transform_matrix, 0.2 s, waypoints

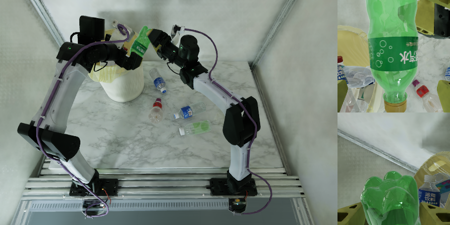R 504 51 393, 63 77 14, 41 -18 -89, 53. L 443 131 374, 67 -50 -56, -64 -76 -9, 91. Camera -110 -9 851, 51 -1 -86, -1 -100 1
right matrix: 0.659 0.412 0.629 0.504 -0.618 -0.180 0.765 0.051 0.428 -0.893 0.136 0.393; gripper: 0.053
left matrix: 0.378 -0.643 0.666 0.443 -0.418 -0.760 -0.498 0.131 0.826 -0.090 -0.556 0.374; gripper: 0.091

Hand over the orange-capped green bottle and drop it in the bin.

right gripper: 0.013
left matrix: 0.385 -0.642 0.663 0.472 -0.409 -0.762 -0.502 0.112 0.827 -0.078 -0.556 0.350; gripper: 0.093
